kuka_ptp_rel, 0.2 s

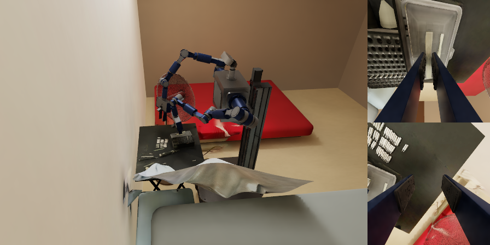R joints 13 83 109 67 -24 31 -17, 494 -215 108, 14 13 -98, 55 -84 -4, 46. L joints -125 -141 114 -42 8 101 -61, 355 -73 60, -19 -11 -98, 17 -98 8, 10. Camera 490 1561 1277, -8 -82 -56, -99 10 0

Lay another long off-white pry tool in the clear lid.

R: GRIP(46.0)
L: PTP_REL {A1 -0.85, A2 -0.39, A3 0.19, A4 5.47, A5 -0.97, A6 -4.58, A7 0.38}
L: GRIP(0.0)
